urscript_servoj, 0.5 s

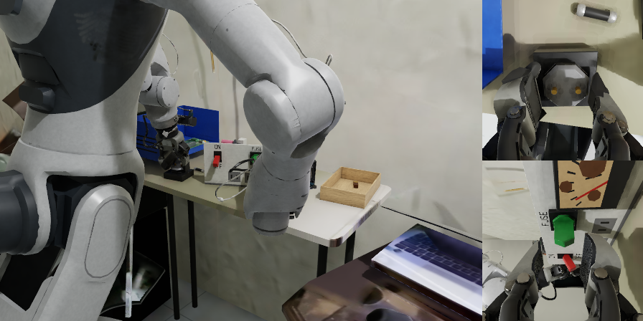R joints -91 -35 37 -89 33 -49 -2, 315 -179 86, 77 64 1, 0 0 -100, 39. L joints -7 -82 51 -110 -107 33 48, 293 95 34, 34 7 -94, 20 -98 0, 44. Camera -517 -756 445, 75 58 -32, 61 -79 0
servoj([-1.5811, -0.6082, 0.6536, -1.5453, 0.5698, -0.8562, -0.0394]) # right
rq_move(172) # right
servoj([-0.1142, -1.4286, 0.8898, -1.9149, -1.8672, 0.5742, 0.8433]) # left
rq_move(162) # left

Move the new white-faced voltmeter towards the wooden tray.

rq_move(171) # right
servoj([-0.1681, -1.4138, 0.8639, -1.9655, -1.9056, 0.5968, 0.8513]) # left
rq_move(255) # left
